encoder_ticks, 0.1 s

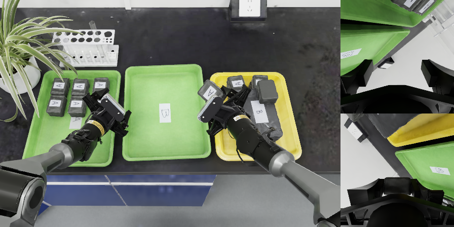R joints 28 93 -49 51 -12 -91, 411 -121 182, 84 25 -48, -53 55 -64, 53. L joints -12 101 -39 9 -30 32, 430 189 119, 86 -26 -44, 49 67 56, 84. Camera -25 6 896, 48 1 -88, 2 -100 -1
2372,3101,1490,2625,1910,1013,53,1911,3202,1600,2156,1706,2417,84

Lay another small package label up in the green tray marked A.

2408,3099,1497,2585,1847,941,11,1888,3194,1613,2235,1633,2445,85
